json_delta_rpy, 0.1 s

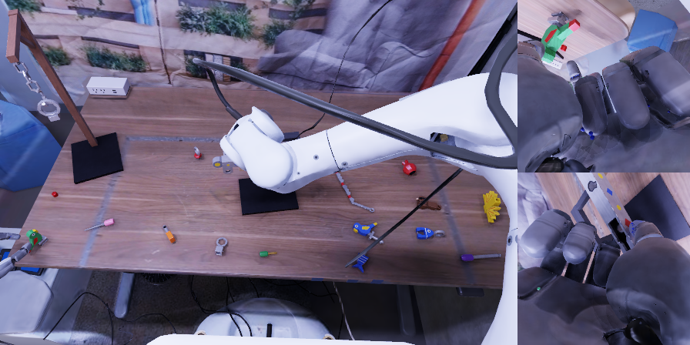R 529 19 242, 9 -50 -86, -98 -19 1, 18, tips -46 -151 237, -45 -177 237, -19 -135 143, 4 -133 146, 21 -137 140. L 351 655 57, 63 -32 -71, 45 89 -1, 34, tips -82 145 217, -81 188 217, -35 141 113, -14 141 109, 7 145 107. Camera 30 10 881, 58 4 -81, 6 -100 0

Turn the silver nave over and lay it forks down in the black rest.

{"right": {"grip": 0.27}, "left": {"grip": 0.39}}
